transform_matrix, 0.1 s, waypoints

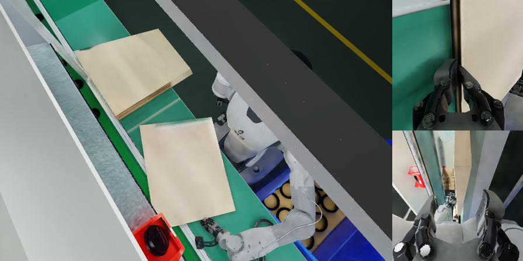R 67 -170 21, 100 -2 1, 1 1 -100, 71. L 510 213 19, 16 -72 -67, -32 -68 66, 0. Camera 462 89 1239, -19 -24 -95, -78 63 0
right matrix: -0.021 0.010 1.000 0.067 -1.000 0.009 -0.021 -0.170 -0.009 -1.000 0.010 0.021; gripper: 0.071
left matrix: 0.932 -0.324 0.162 0.510 -0.111 -0.680 -0.724 0.213 0.345 0.657 -0.670 0.019; gripper: 0.000

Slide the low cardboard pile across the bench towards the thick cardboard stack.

right matrix: -0.020 0.009 1.000 0.067 -1.000 0.009 -0.020 -0.170 -0.010 -1.000 0.009 0.020; gripper: 0.070
left matrix: 0.939 -0.316 0.136 0.482 -0.121 -0.673 -0.730 0.202 0.322 0.669 -0.670 0.018
